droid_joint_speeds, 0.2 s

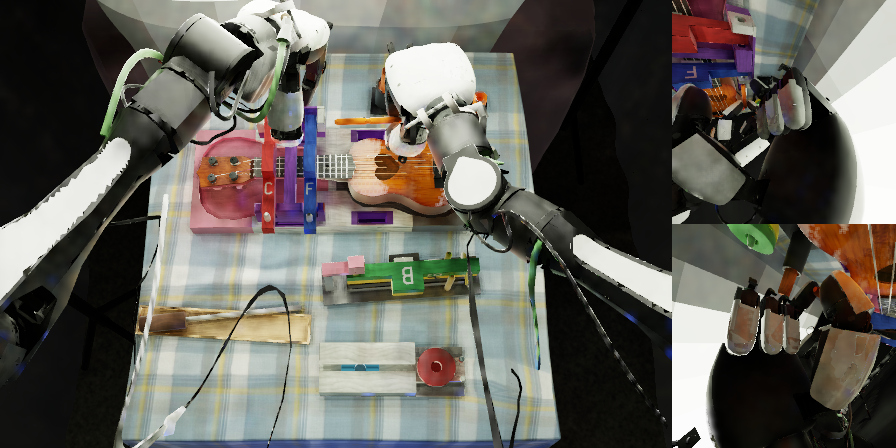R joints -23 -83 84 -106 -30 59, 581 -53 66, 10 64 -76, -99 0 -14, 6, tips 41 90 67, 44 64 77, 26 79 3, 39 82 -12, 57 74 -22. L joints 3 -92 105 13 40 42, 563 64 116, -38 -29 -88, 92 -20 -34, 52, tips 21 -112 83, 23 -38 89, 19 -76 14, 35 -76 4, 52 -75 -7. Camera 151 -9 869, 34 3 -94, 1 -100 -3

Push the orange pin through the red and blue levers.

[0.04, -0.07, 0.04, 0.16, -0.05, -0.15, 1.00, 0.000, 0.000, 0.000, 0.000, 0.000, 0.000, 0.000, 0.000, 0.000, 0.000, 0.000, 0.000, 0.000, 0.000, 0.000, 0.00, 0.00, 0.00, 0.00, 0.00, 0.00, 0.38, 0.000, 0.000, 0.000, 0.000, 0.000, 0.000, 0.000, 0.000, 0.000, 0.000, 0.000, 0.000, 0.000, 0.000, 0.000]
